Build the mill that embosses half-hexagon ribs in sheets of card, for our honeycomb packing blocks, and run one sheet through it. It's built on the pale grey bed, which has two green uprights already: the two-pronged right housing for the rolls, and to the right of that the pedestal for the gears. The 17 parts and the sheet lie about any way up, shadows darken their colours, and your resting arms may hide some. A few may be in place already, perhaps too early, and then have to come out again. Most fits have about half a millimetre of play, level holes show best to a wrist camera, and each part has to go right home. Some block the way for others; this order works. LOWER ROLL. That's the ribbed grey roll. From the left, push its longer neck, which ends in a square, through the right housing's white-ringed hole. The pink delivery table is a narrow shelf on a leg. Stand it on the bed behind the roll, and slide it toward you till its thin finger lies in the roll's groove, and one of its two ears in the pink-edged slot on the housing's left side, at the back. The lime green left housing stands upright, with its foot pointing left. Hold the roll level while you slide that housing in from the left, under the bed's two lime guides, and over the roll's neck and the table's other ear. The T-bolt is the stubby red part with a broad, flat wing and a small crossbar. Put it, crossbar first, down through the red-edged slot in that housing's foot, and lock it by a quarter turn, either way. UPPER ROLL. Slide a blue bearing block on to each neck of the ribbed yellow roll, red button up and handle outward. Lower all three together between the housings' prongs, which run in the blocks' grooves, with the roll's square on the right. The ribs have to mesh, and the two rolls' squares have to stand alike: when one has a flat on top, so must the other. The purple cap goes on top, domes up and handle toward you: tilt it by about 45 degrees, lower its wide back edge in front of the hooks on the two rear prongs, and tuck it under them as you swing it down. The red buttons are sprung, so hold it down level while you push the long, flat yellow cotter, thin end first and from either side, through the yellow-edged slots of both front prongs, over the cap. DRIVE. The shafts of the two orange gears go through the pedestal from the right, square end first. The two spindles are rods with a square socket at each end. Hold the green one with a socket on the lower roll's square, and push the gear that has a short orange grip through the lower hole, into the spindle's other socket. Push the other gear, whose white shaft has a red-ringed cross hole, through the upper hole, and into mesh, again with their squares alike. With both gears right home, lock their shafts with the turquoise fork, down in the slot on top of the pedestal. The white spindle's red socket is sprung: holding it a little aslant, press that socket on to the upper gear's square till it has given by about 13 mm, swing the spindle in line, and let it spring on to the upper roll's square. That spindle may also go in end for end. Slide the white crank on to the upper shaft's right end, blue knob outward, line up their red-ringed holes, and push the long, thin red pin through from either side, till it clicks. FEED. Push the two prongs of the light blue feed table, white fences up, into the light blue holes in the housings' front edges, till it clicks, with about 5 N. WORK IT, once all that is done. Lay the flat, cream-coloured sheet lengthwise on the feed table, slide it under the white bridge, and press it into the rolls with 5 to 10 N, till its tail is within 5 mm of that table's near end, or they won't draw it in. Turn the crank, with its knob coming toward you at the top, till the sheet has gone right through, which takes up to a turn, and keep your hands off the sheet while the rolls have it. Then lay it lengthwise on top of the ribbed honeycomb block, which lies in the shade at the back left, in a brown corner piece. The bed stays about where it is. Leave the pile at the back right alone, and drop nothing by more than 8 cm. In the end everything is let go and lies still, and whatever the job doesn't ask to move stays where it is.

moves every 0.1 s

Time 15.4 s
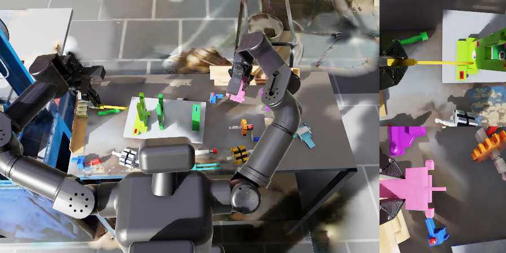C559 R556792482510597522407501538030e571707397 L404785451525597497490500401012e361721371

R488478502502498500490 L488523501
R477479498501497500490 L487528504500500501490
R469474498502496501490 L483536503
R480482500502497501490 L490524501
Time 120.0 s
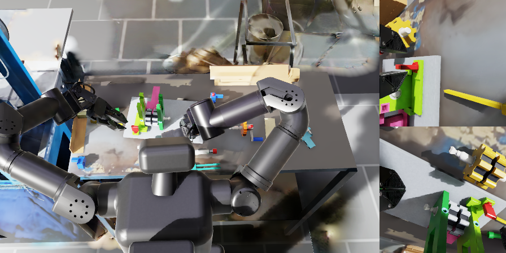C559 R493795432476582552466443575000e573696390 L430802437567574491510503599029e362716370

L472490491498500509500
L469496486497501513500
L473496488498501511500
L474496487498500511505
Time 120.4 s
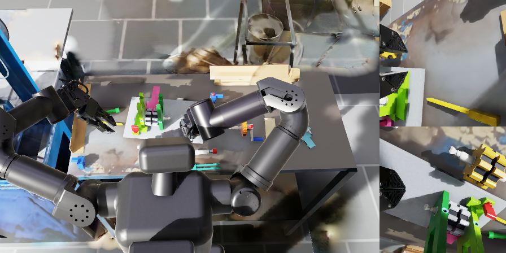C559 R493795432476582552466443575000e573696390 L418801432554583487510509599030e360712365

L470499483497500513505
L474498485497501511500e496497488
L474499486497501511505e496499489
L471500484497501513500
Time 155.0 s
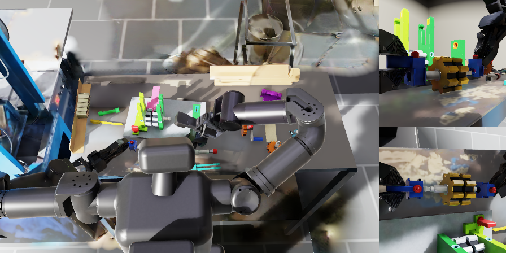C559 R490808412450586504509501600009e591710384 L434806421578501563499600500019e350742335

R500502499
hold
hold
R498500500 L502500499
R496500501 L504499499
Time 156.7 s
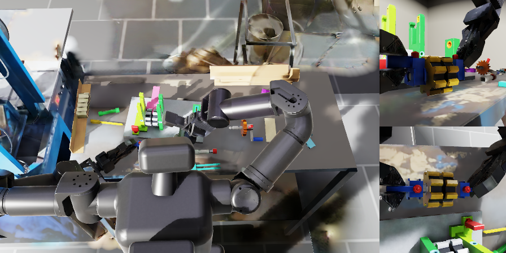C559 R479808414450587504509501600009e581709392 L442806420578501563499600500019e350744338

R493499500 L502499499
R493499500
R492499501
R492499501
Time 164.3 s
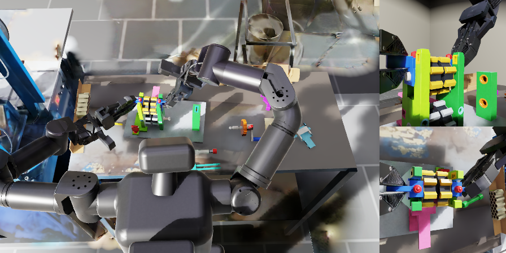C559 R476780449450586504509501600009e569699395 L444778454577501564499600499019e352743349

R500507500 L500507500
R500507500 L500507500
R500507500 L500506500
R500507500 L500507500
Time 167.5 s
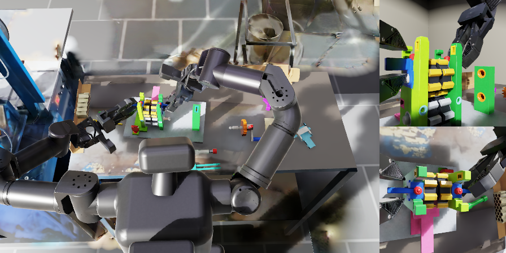C559 R477783448450587503509501600028e570701395 L443783453578500562500600500038e352744350

R519479503501499499500 L473503482
R526478504502496498500 L469500480
R528480505502496498500 L468501480
R530490507503494497500 L471501482
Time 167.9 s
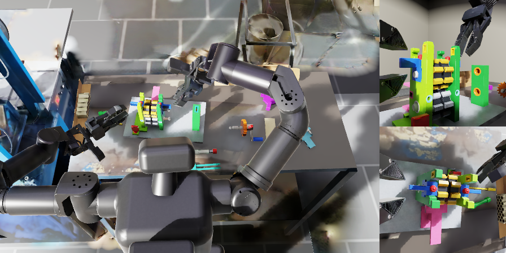C559 R488776450453588502502499600028e575698391 L433783444578500562500600500038e350740341

R533500509504491495500 L474501484
R534505509503490495500 L476501486
R533506510503490495509 L481500491
R534508511504490495509 L486500494
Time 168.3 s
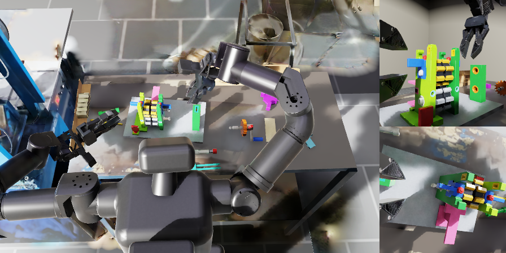C559 R501778453461592500486494599032e579699388 L427783439578500562500600500038e350738335

R533510510504490495507 L489500495
R534510510503491495512 L492501497
R534511510503490495511 L494501500
R534512510503491495508 L496500501
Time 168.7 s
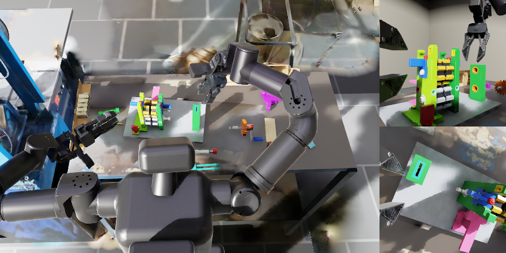C559 R515782457469595500470490595044e582702387 L425783438578500563500600500038e350737334

R534513509503491495513 L497500501
R534512510503490495511 L497499500
R534512510503490495508 L497499500
R534512510503490495513 L498499501
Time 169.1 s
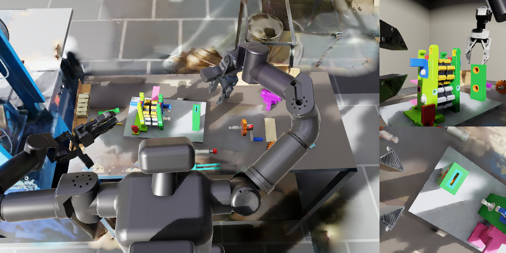C559 R528786461477597501454488588057e585705387 L424783438578500563500600500038e350737334

R534512509503490495511 L499500501
R534512509503491495508
R534513509503491495513
R535513509503490495511
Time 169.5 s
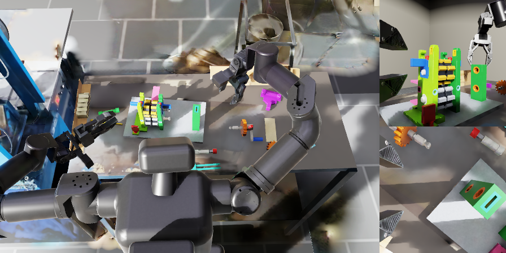C559 R542790464484599503440488579070e586708387 L424783438578500563500600500038e350737334

R534513509503490495508
R534512509503491495509
R535512509503490494506
R534512510504490495505
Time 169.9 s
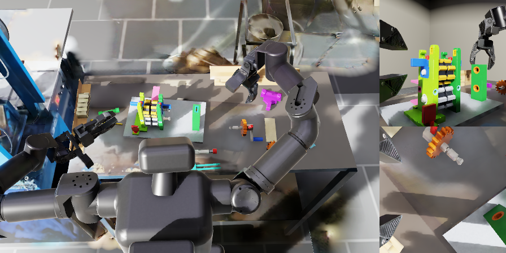C559 R556794468492599507428490568080e586712389 L424783438578500563500600500038e350737334

R533513510504490495500
R534513509503490494500
R533512509503491494500
R532512509503490495500
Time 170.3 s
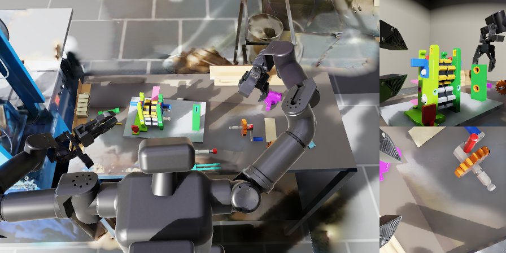C559 R570798472499599512417493556081e585715391 L424783438578500563500600500038e350737334

R533512509503490495500
R532512509503490495500
R531513509503490495500
R530513509503490495500
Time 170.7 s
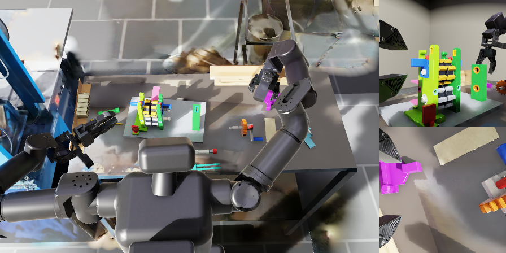C559 R583803476505598517409498542081e581719395 L424783438578500563500600500038e350737334

R527512508503492495500
R516508505502495497500
R511509503501497499500
R510510504500497499500
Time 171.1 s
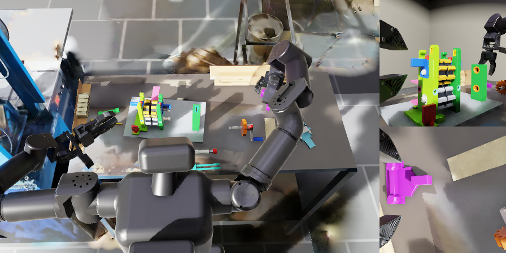C559 R591806479508597521406500534081e578721398 L424783438578500563500600500038e350737334

R510511503500498499500
R508510502500498499500
R508508501
R505506500
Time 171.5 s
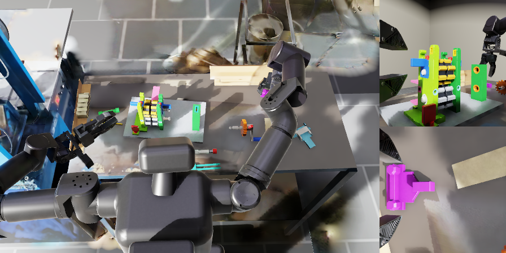C559 R594809480509597522405501532081e573724401 L424783438578500563500600500038e350737334

R503507500e499504501
R502509499e500504500
R501509500e500504500
R501509500e501505500
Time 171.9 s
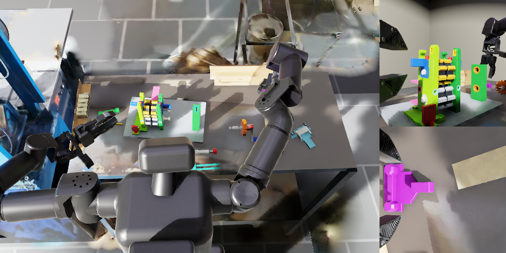C559 R594811481509597522405501532081e571726402 L424783438578500563500600500038e350737334

R502506499e504502498
R501503499e507500497
Re507499497
Re508499496
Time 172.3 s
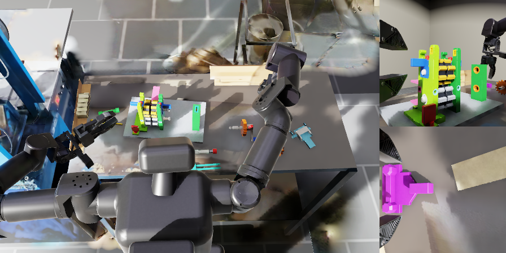C559 R595812481509597521405502532081e570727403 L424783438578500563500600500038e350737334

Re509498496
Re509498496
Re509498496
Re509498496
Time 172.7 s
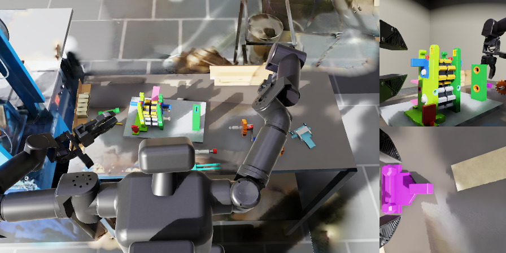C559 R595812480509597521405502532081e570727403 L424783438578500563500600500038e350737334

R500504501501499500500e505497497
R500508502e503501499
R502511501
R501513503
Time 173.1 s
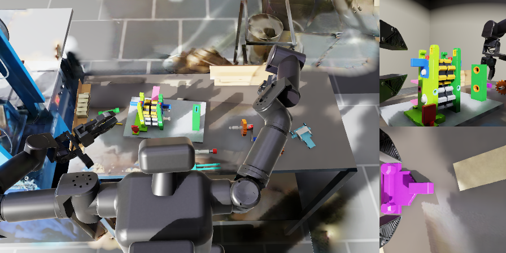C559 R595815482508597523405501531081e570729403 L424783438578500563500600500038e350737334

R501512501500500501500
R502510500
R503509500
R501510500
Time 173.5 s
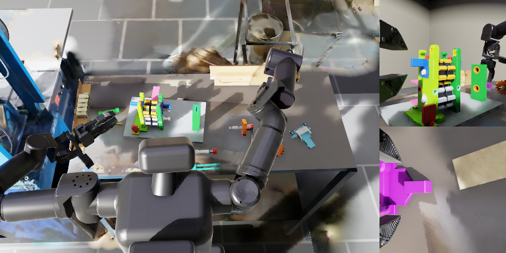C559 R595819483507597524405499531081e567733404 L424783438578500563500600500038e350737334

R502509500
R502508500
R502508501
R502507501
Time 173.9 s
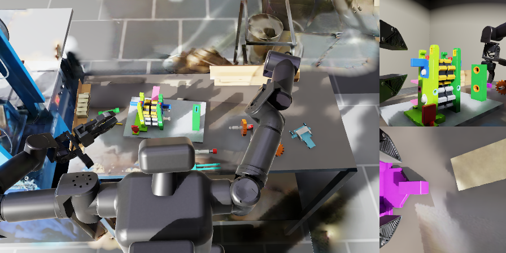C559 R595822483508597524405500531081e566736405 L424783438578500563500600500038e350737334

R501504501498500500466
R501501501498500500466
R500500501499500500473
R499500501498500500485
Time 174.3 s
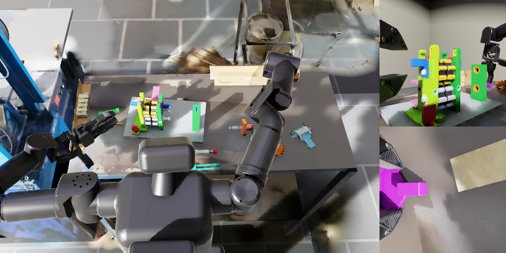C559 R596822483508597524405500532063e566736405 L424783438578500563500600500038e350737334

R500500501498500500485
R500500501499500500485
hold
hold
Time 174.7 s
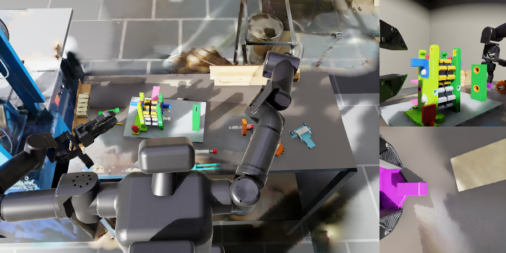C559 R596822483508597524405500531063e566736405 L424783438578500563500600500038e350737334

hold
hold
R499490499500500500490 L507493497497503501500
R499481499 L514487494495506501500
R484471494498500501490 L524474490493511502500
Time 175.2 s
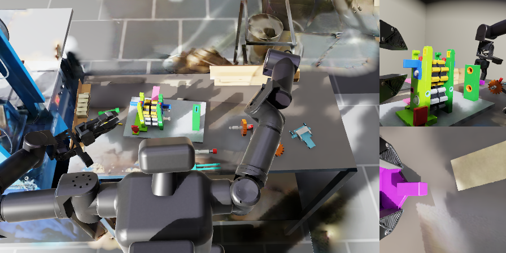C559 R595818481508597521405501531063e564735405 L429781436581506558498600493038e350737334

R484478493499500501490 L517481493495508502500
R472475492501499502490e548444471 L521474493496509501500
R471479485500500501490e561436464 L524478490492511502500
R450480482500501507490e576427456 L525473491494511502500
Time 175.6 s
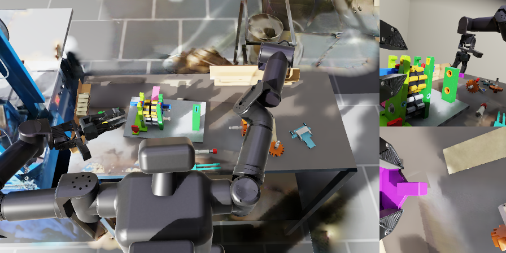C559 R584811478502598518405496531063e556737408 L437773432588513545494598483038e350736336

R463479480498499498490e594409448 L522477492495510502500
R484482489502499497490e606397445 L515483494497507501500
R491484480501501497490e607394442 L515484495496507501505
R486482473500502497490e599392440 L519482492494509502505
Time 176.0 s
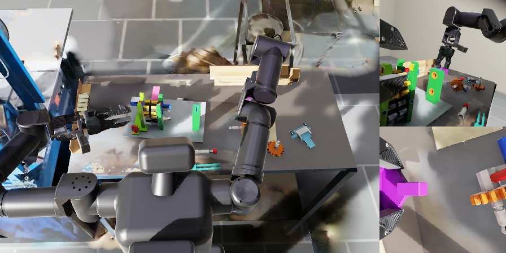C559 R572807476499599512404495528063e558736407 L444766429592518533490596475040e350737341

R482478470501503496490e592392439 L523477491494510501500
R479479475504503498490e589399439 L516484494497507501500
R463475471503503501490e589397437 L516485494497507501500
R449469465502503502490e589393434 L519481492494509502500
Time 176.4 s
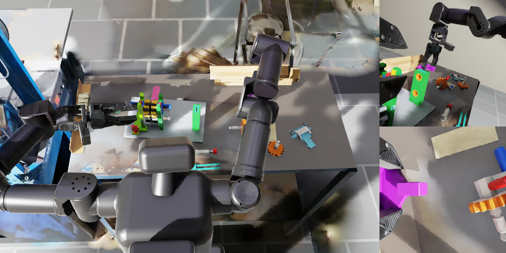C559 R577806475503599510405500532063e561727405 L452760426595522521485594469043e351738346

R442468462502500503490e589409435 L514485494497506501500
R430469465503495504490e581439440 L505493499
R423467478505491505490e565466451
R433461496508491506490e542483467
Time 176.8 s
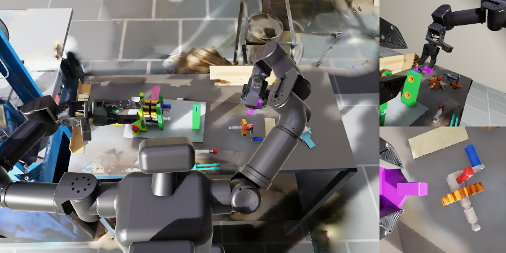C559 R567803465503600508405500532063e578708394 L454757425596523518484593468043e352738349

R450464499505495506490 L509491496498504501500
R479485495 L511490495497505501500
R480489491499499502490 L516485493496507501500
R475486488498499502490 L520483492494509502500
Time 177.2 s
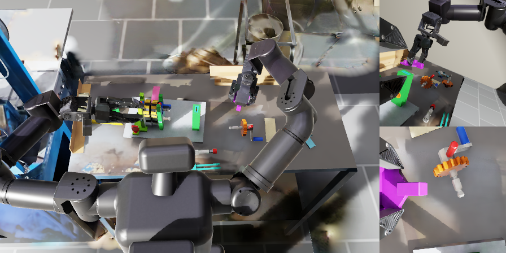C559 R554795462498600509405496530063e581704390 L459753423596526508479591463043e353738353

R470483486497499503490 L524480491494510501500
R480488492 L517486494496507501500
R481488492499500501490 L515490495498505501500
R475486488498500501490 L518490495498504501500e505505513
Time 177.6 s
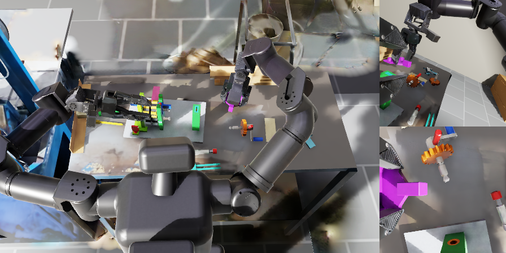C559 R544790457496600506405494530063e580700388 L466748421596527498474588460043e355738360

R469483485498499502490 L521490493498505501500e506506514
R480488491 L515494493498504500500
R480488491498499501490 L510500496
R474486488497500502490 L508502498
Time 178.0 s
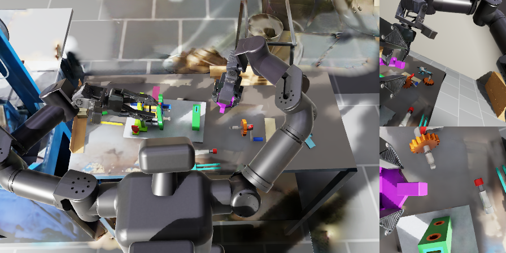C559 R535785452493600502405493530063e578697388 L471746419596528494473587459043e357739364

R469484486498499502490 L509502499
R480488491 L507502499
R479488491499499502490 L503501498
R474486488497500502490e496496499
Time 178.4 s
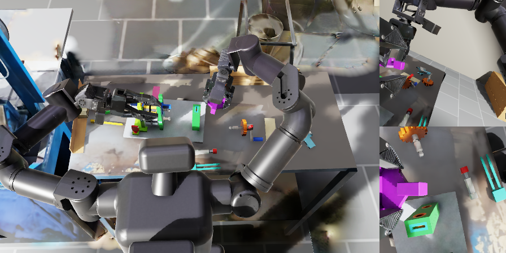C559 R525780447491600499405492530063e575693387 L473746419596528494472587459043e357740365

R469483486497499502490
R478488491
R480489491499499502490
R475486488498500502490
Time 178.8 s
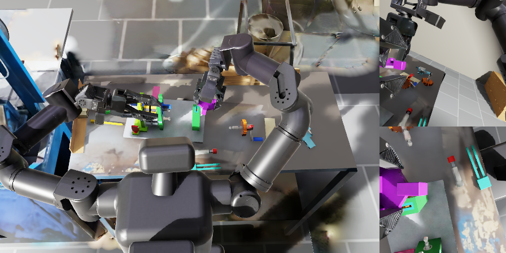C559 R515776442488599495405490529063e573691387 L473746419596528494472587459043e357740365

R469483486498499502490
R479488491
R479489491499499501490
R474486488497500502490
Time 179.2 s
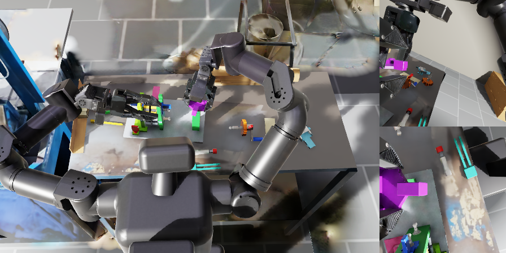C559 R505771437486599492405489529063e569688387 L473746419596528494472587459043e357740365

R469483485497499502490
R480489491
R479489491499499502490
R475486488498500502490
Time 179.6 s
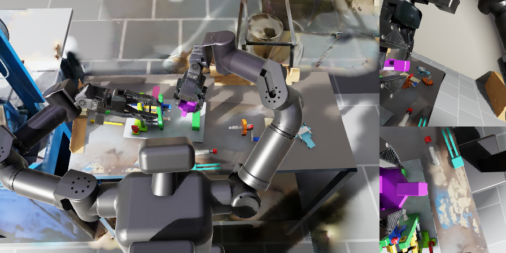C559 R495766433483598488405488529063e565686387 L473746419596528494472587459043e357740365

R473485487498499502490
R481489491e494498501
R484491493499500501490
R484492493
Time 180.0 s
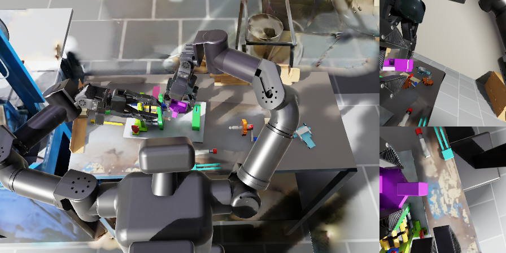C559 R487762429482597486405487529063e562684387 L473746419596528494472587459043e357740365

R486494494499499501490
R489494495
R491494496499500501490
R493495498
